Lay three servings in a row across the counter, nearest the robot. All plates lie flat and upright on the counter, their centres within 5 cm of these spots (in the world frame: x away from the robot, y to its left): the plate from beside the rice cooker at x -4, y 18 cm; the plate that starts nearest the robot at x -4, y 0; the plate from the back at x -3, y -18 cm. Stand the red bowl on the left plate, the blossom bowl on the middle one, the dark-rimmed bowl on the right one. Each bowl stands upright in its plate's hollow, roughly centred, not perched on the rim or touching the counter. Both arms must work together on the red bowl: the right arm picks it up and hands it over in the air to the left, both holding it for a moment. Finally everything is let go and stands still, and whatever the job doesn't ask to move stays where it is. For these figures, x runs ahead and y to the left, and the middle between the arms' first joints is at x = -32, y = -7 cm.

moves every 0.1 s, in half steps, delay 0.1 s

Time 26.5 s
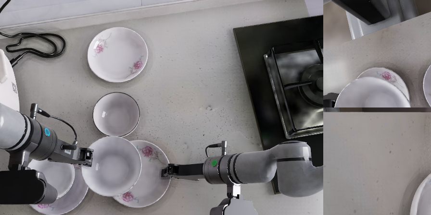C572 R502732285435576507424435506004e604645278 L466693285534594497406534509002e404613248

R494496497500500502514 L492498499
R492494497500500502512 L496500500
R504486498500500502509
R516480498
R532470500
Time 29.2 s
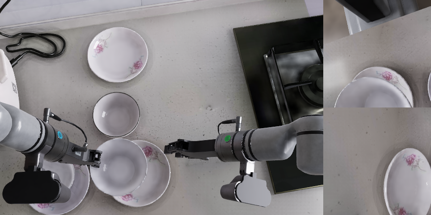C572 R505717297435575511425434511026e607630282 L469704286533594497406533509002e406620251

R473506559500516500500 L530564504
R473504559500518500500 L528564503
R473506559500518500500 L518558500e516552504
R472506561500520502500 L514550500e512548499
R473508559500522500500 L508536499
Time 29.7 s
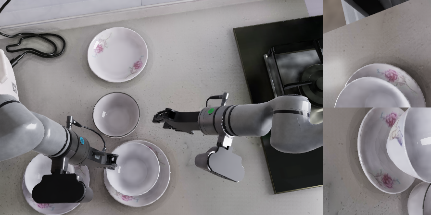C572 R499718314438575522428434524026e599635285 L475720288533594497406533509002e410631254

R475508559500522500500 L506522497
R473506559500520500500 L502512498
R473508559500522500500 L502506498
R474504549500522500500e458536499 L502504500500500500525
R479506540500522500500e462536495 L500502500500500500525
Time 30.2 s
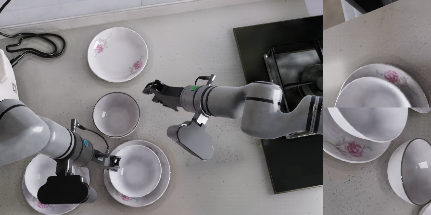C572 R493720331444575535435434539026e589642287 L476724288534594497406534509005e411634254

R485508522498522500500 L494490497500500500518
R491504511500520500500 L490476499
R491500505502516500500 L486466500
R496504503500512500500 L486466502
R496504503500508500500 L488470503
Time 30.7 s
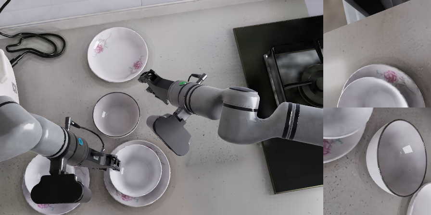C572 R491720337451575544444434550026e582648286 L474719287534594497406534508026e410632253

R498502504500506500500 L492478501
R498502504500508500500 L494482501
R497502506500510500500 L496484502
R496502503500508500500 L496486502
R496500503 L498492500
